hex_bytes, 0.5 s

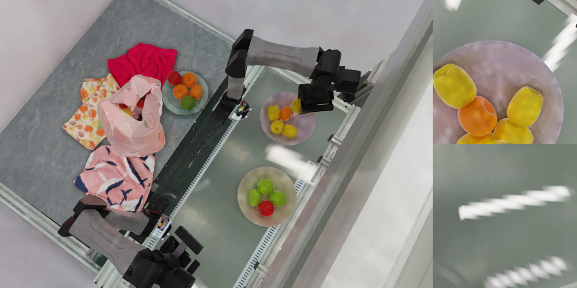R -143 852 -259, 18 97 -19, 75 -26 -61, 74. L 305 848 305, 20 97 -11, -1 -11 -99, 51. Camera 1053, 0 98 19, 100 0 0

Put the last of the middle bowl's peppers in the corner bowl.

8008008008008008000029628619688747A1841692
